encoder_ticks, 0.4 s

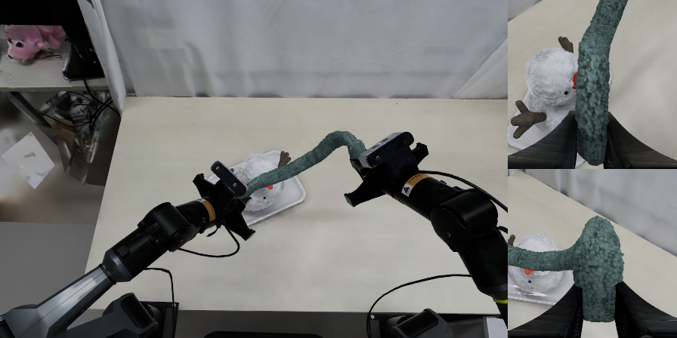R joints 28 63 -73 0 51 -12, 283 -151 393, 71 37 -60, 56 -81 18, 21. L joints -44 65 -53 1 36 3, 243 80 279, 55 -47 -69, -71 -70 -8, 16. Camera -44 40 958, 47 2 -88, 4 -100 0
2367,2767,1219,2053,2631,1908,21,1542,2788,1444,2061,2459,2077,16

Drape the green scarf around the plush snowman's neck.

2339,2872,1196,2053,2591,1757,0,1616,2748,1402,2058,2580,2022,0
